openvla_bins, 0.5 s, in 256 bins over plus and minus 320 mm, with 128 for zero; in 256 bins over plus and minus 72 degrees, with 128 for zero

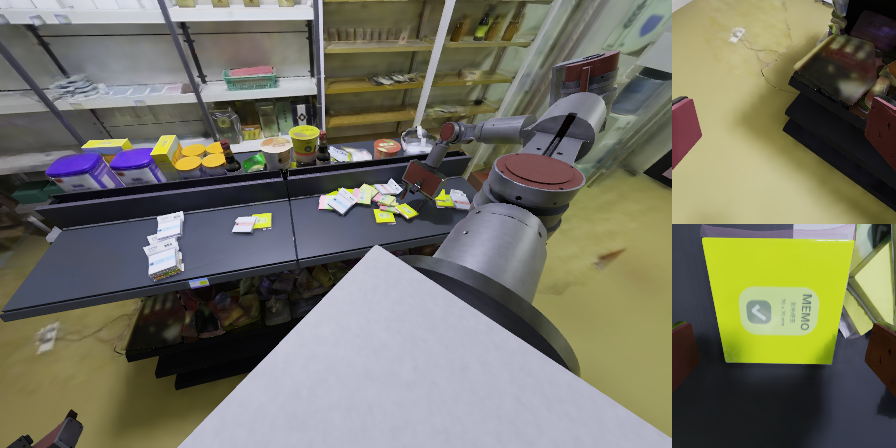R 316 -90 958, -22 74 63, -62 -61 50, 84. L -722 527 574, -60 8 80, 64 -55 53, 84. Base. Head -49 49. Camera 700, 2 -67 -74

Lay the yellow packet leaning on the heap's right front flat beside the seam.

129 130 131 127 127 130 253 128 128 128 128 128 128 255 128 128 128 128 128
